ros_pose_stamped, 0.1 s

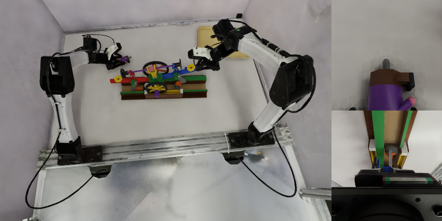R 323 -178 166, 2 61 -80, -100 3 0, 14. L 515 207 14, 25 -77 -58, -95 -30 0, 47. Camera -145 5 885, 36 -2 -93, -9 -100 -2
right_pose: {position: {x: 0.3229, y: -0.1781, z: 0.1658}, orientation: {x: -0.659, y: 0.681, z: 0.223, w: 0.229}}
right_gripper: {position: 0.0138}
left_pose: {position: {x: 0.5149, y: 0.2073, z: 0.0144}, orientation: {x: 0.718, y: -0.525, z: 0.370, w: 0.269}}
left_gripper: {position: 0.0474}

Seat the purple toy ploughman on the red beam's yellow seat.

right_pose: {position: {x: 0.3223, y: -0.1751, z: 0.1725}, orientation: {x: -0.652, y: 0.686, z: 0.216, w: 0.240}}
right_gripper: {position: 0.0084}
left_pose: {position: {x: 0.5147, y: 0.2074, z: 0.0143}, orientation: {x: 0.718, y: -0.525, z: 0.370, w: 0.269}}
left_gripper: {position: 0.0370}
